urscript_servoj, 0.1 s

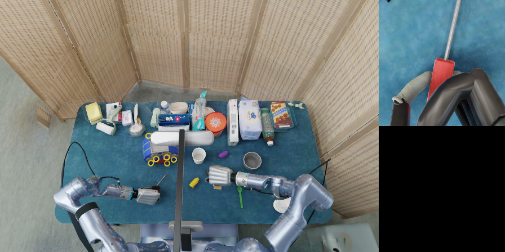R joints 58 -53 -1 -100 -124 45 -10, 328 -134 144, 8 0 -100, 3 100 0, 38, tips -10 90 122, -22 126 145, -32 79 99, -43 85 79, -59 88 69. L joints -54 -75 18 -70 138 65 44, 291 182 24, 36 3 -93, -40 -90 -18, 24, tips 13 94 118, 34 122 143, 27 81 76, 46 85 70, 60 86 57. Camera 16 -24 1303, 45 2 -89, 3 -100 -1
servoj([1.0053, -0.9275, -0.0117, -1.7418, -2.1701, 0.7876, -0.1705]) # right
rq_move(163) # right
set_thumb([-0.010, 0.090, 0.122]) # right
set_index([-0.022, 0.126, 0.145]) # right
set_middle([-0.032, 0.079, 0.099]) # right
set_ring([-0.043, 0.085, 0.079]) # right
set_little([-0.059, 0.088, 0.069]) # right
servoj([-0.9361, -1.3133, 0.3186, -1.2262, 2.4158, 1.1382, 0.7734]) # left
rq_move(197) # left
set_thumb([0.013, 0.094, 0.118]) # left
set_index([0.034, 0.122, 0.143]) # left
set_middle([0.027, 0.081, 0.076]) # left
set_ring([0.046, 0.085, 0.070]) # left
set_little([0.060, 0.086, 0.057]) # left

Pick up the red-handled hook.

rq_move(164) # right
servoj([-0.8299, -1.2496, 0.2334, -1.5228, 2.2512, 0.9083, 0.9509]) # left
rq_move(255) # left
